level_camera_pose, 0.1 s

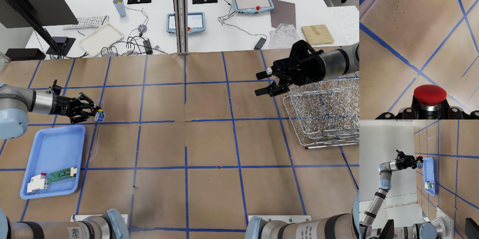R 216 450 311, -95 29 -11, 29 96 -3, 88. L -395 633 328, 59 78 19, 53 -56 64, 30. Camera 811, -5 91 41, 100 5 0
R554612328405529489529596497088 L401658332559578519553444564030

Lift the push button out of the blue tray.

L427652342576563516550427547000
